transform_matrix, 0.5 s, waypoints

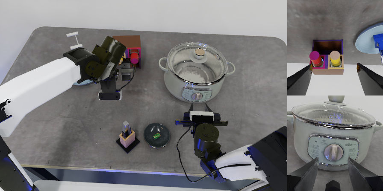R 330 -216 109, 98 -5 -17, -4 -100 9, 41. L 401 93 193, 63 0 -78, -4 100 -3, 61. Camera -78 -30 726, 58 2 -81, 5 -100 1
right matrix: 0.175 -0.035 0.984 0.330 0.078 -0.996 -0.050 -0.216 0.982 0.085 -0.171 0.109; gripper: 0.041
left matrix: -0.777 -0.037 0.628 0.401 -0.047 0.999 0.000 0.093 -0.628 -0.029 -0.778 0.193; gripper: 0.061

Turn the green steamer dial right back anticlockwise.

done
